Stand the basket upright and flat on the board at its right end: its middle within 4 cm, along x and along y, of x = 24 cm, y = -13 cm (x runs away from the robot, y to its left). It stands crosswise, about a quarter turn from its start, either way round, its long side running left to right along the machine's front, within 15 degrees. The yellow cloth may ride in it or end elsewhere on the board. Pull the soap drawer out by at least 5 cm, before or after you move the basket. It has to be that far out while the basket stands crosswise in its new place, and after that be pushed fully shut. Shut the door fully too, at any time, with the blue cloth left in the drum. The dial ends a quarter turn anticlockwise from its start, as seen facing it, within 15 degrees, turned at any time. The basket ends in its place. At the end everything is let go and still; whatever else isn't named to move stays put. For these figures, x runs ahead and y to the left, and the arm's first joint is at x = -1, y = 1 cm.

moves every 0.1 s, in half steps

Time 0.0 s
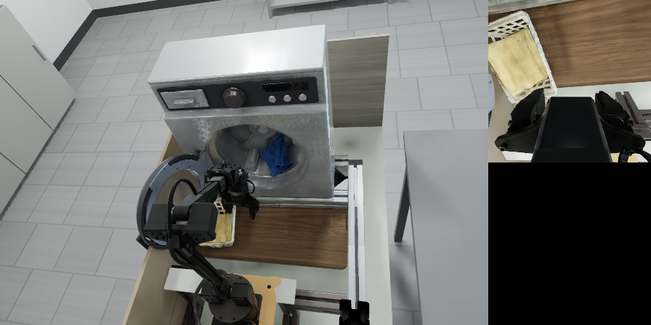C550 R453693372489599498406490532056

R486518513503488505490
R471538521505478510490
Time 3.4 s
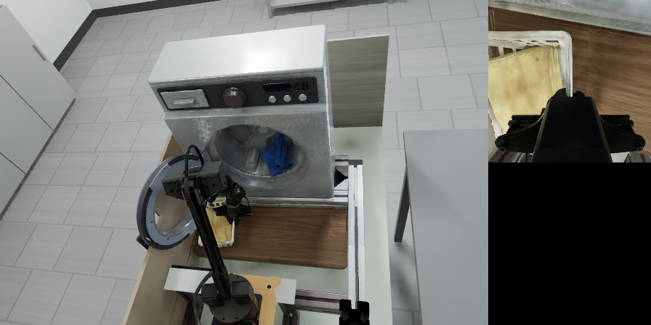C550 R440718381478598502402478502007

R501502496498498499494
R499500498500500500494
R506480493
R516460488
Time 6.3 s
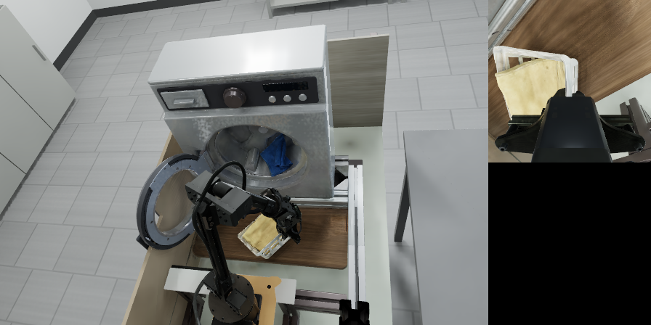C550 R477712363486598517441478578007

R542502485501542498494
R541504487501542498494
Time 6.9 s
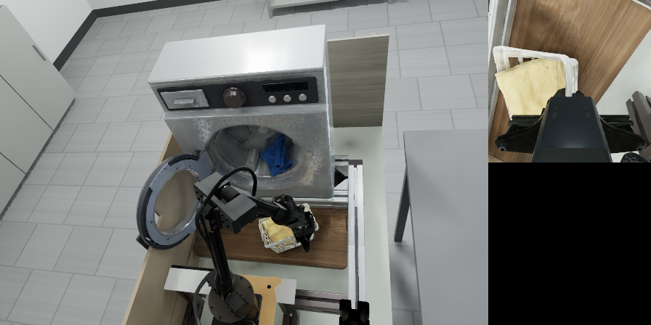C550 R487713360495597522480478595007

R523512492500540500494
R520514495501536498494
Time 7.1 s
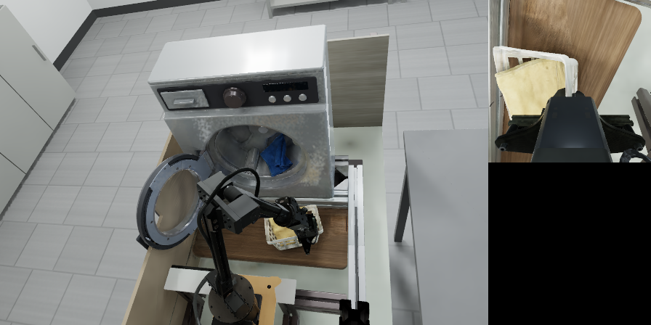C550 R489713360498597523493477597007

R513512498499524498494
R513514498498524499494
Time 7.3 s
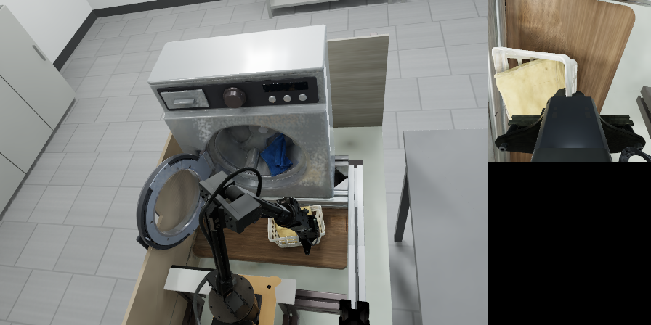C550 R490714360499597523501477597007

R515514498499528498494
R513514498499526498494
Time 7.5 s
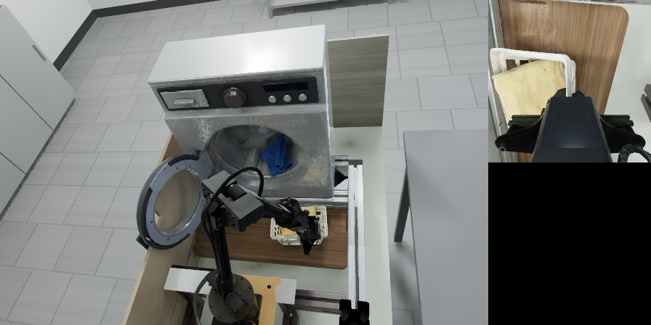C550 R491715360502597523510476597007

R507516498498514499494
R502516499
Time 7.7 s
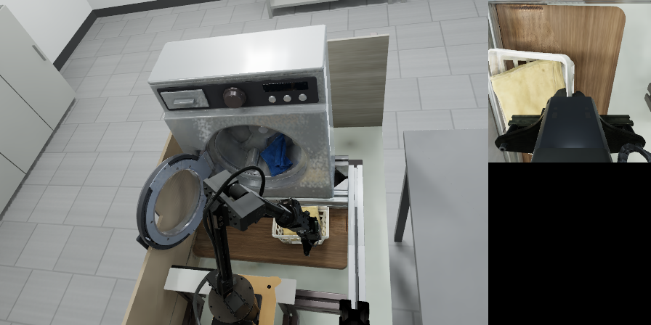C550 R492715360503597524515476596007

R502514499498500499519
R501512498498500499519
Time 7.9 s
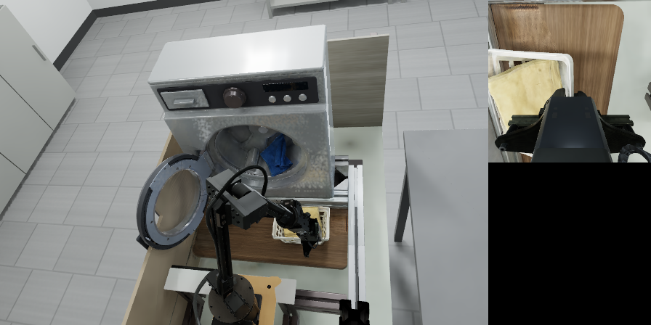C550 R492717359503597523516477596017

R501508498498500499514
R504504499
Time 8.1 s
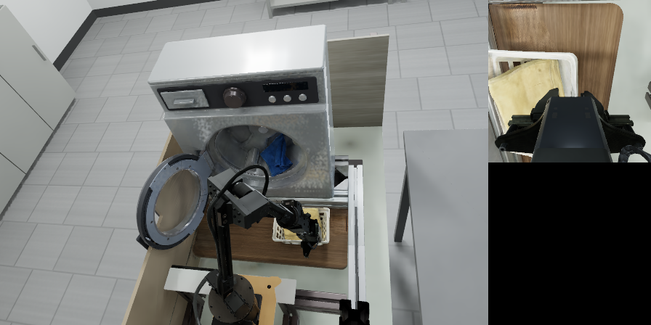C550 R492717359503597523516477596025

R504504499
hold
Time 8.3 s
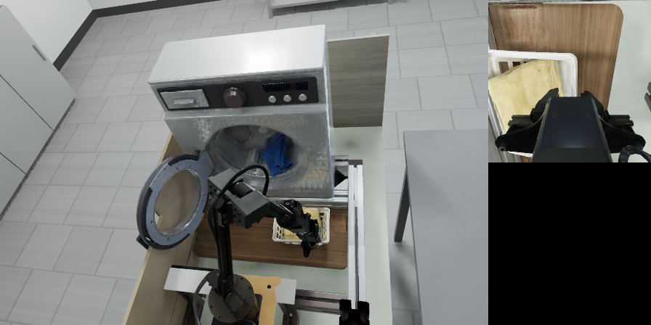C550 R492717359503597523516477596025

hold
hold
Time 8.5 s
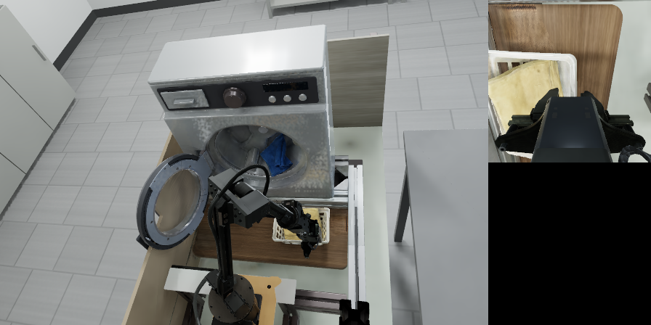C550 R492717359503597522516478596025

hold
hold
R495456494501500498509
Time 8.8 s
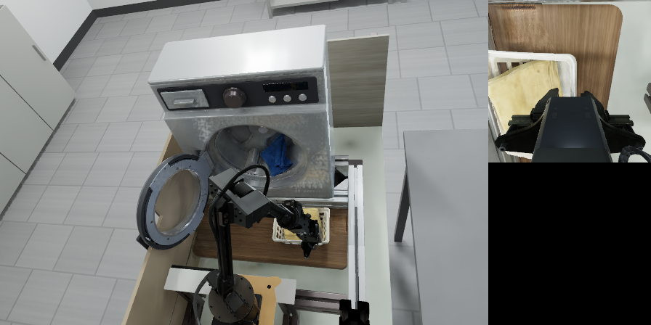C550 R492717359503598521516478596027

R491412487502500499509
R476394512520500495505
